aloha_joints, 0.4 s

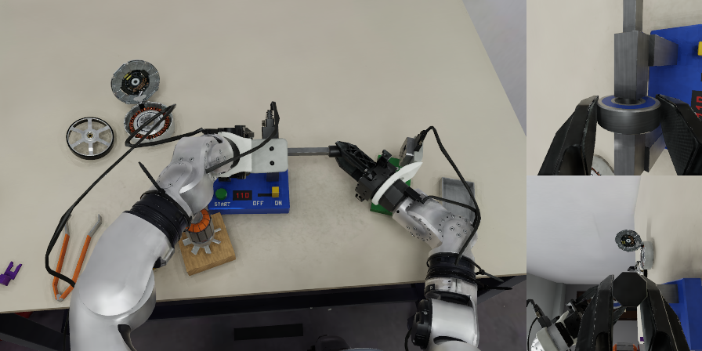R joints -27 -23 -30 37 93 59 6, 400 -188 103, 88 48 0, 0 0 -100, 19. L joints -90 19 -85 46 -25 11 -37, 429 -41 115, 44 -47 -76, -79 19 -58, 42. Camera 60 31 687, 48 -12 -87, -25 -97 0
[-1.564, 0.337, -1.490, 0.807, -0.439, 0.199, -0.651, 0.51, -0.474, -0.405, -0.519, 0.644, 1.615, 1.029, 0.105, 0.23]

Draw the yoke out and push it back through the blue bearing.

[-1.542, 0.278, -1.499, 0.937, -0.420, 0.124, -0.669, 0.00, -0.474, -0.405, -0.519, 0.644, 1.615, 1.029, 0.105, 0.18]
